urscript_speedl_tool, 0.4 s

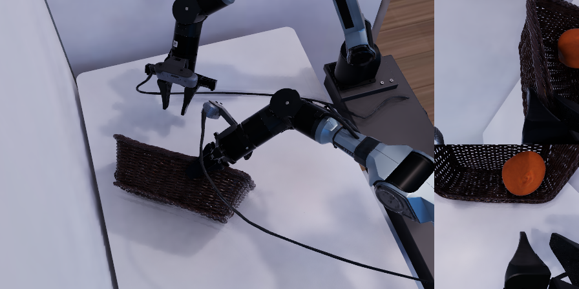R -93 1019 687, -17 80 -57, -96 0 29, 37. L -45 942 484, -82 43 -38, 19 83 53, 14. Camera 1112, 0 87 50, 100 0 0

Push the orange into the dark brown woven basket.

speedl(in_tool([-0.002, 0.001, -0.001, -0.02, 0.01, 0.01]), a=5) # right
rq_move(163) # right
speedl(in_tool([-0.044, -0.060, 0.024, -0.40, 0.00, -0.35]), a=5) # left
rq_move(255) # left
